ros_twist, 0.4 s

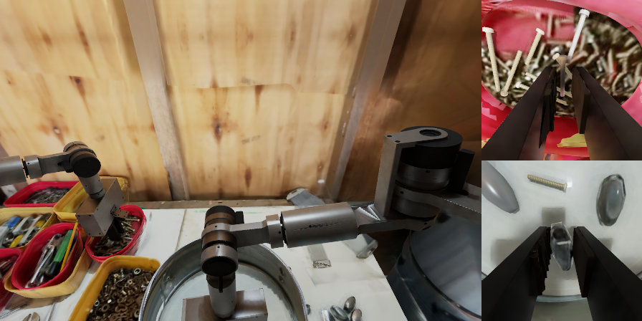R 434 33 51, 0 0 -100, 13 -99 0, 21. L 705 388 58, 0 0 -100, -100 -4 0, 15. Base. Camera 253 2 638, 82 1 -57, 0 -100 -1

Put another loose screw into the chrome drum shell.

right_twist: {linear: {x: 0.006, y: 0.007, z: -0.002}, angular: {x: 0.03, y: -0.02, z: 0.01}}
right_gripper: {position: 0.000}
left_twist: {linear: {x: 0.003, y: -0.001, z: -0.001}, angular: {x: 0.00, y: -0.01, z: 0.00}}
left_gripper: {position: 0.015}
cmd_vel: {linear: {x: 0.000, y: 0.000}, angular: {z: 0.000}}
